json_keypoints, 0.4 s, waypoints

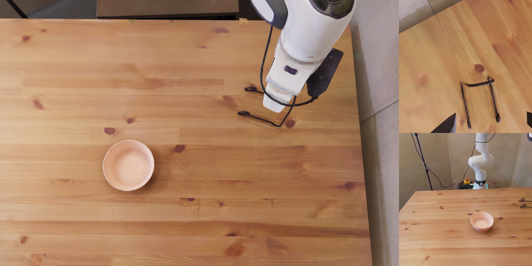R 527 282 182, 2 4 -100, 86 -51 0, 84. Camera 815 85 954, -23 0 -97, 4 100 -1
{"arm": {"points": [524.1, 277.9, 301.7, 482.3, 308.8, 181.8, 571.8, 256.1, 182.0]}}

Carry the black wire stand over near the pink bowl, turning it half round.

{"arm": {"points": [548.6, 319.7, 306.7, 498.4, 333.8, 186.9, 598.5, 306.4, 186.6]}}
